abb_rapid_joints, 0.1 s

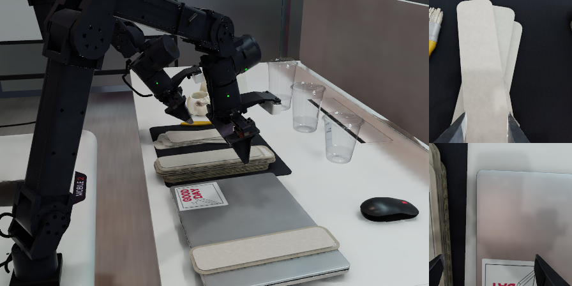R joints 31 107 89 -57 7 25, 361 -100 99, 24 3 -97, 10 -99 0, 80. L joints -30 78 39 -15 -17 -23, 308 181 68, 60 -3 -80, -3 -100 2, 36. Camera 143 -899 475, 19 90 -40, 98 -21 0
T_ROB_R: MoveAbsJ [31.4,107.5,89.4,-56.7,7.2,25.4], vmax, fine, tool0;
T_ROB_R: g_MoveTo 80.1;
T_ROB_L: MoveAbsJ [-30.4,77.5,38.8,-15.2,-17.5,-22.7], vmax, fine, tool0;
T_ROB_L: g_MoveTo 36.3;

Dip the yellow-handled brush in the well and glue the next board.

T_ROB_R: MoveAbsJ [36.1,111.4,94.0,-58.3,8.5,30.5], vmax, fine, tool0;
T_ROB_R: g_MoveTo 79.6;
T_ROB_L: MoveAbsJ [-23.5,70.8,29.8,-5.1,-13.5,-13.3], vmax, fine, tool0;
T_ROB_L: g_MoveTo 36.2;
